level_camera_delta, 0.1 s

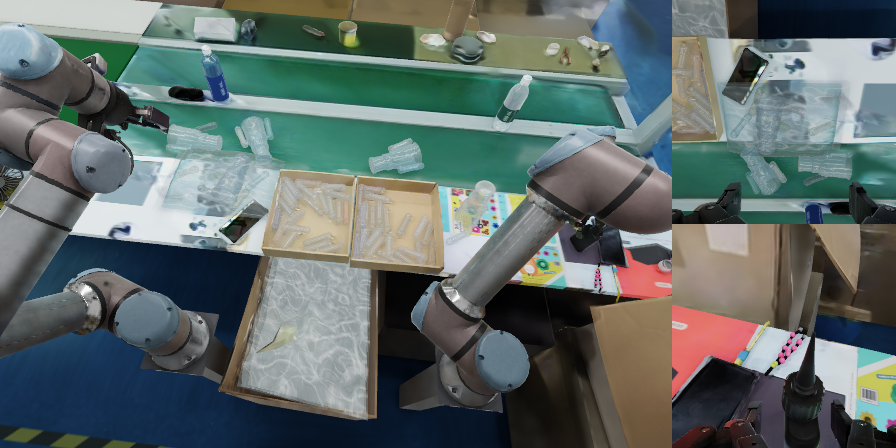R 806 940 528, 12 73 -67, -98 0 -19, 59. L -408 582 588, 6 89 45, -99 1 12, 87. Camera 1003, 2 86 51, 100 -2 0

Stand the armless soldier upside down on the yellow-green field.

R497483516493505502501
